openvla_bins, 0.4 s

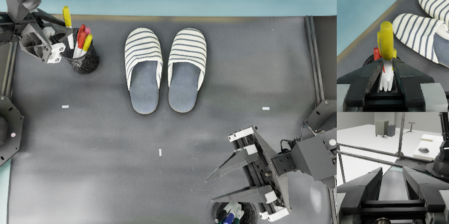R 77 125 488, -93 32 -17, -35 -92 19, 27. L -234 -191 685, 57 -28 77, 65 73 -22, 10. Camera 784, -1 -28 -96

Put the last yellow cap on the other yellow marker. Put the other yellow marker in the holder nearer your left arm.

132 127 130 128 128 128 105 125 139 155 128 128 129 0
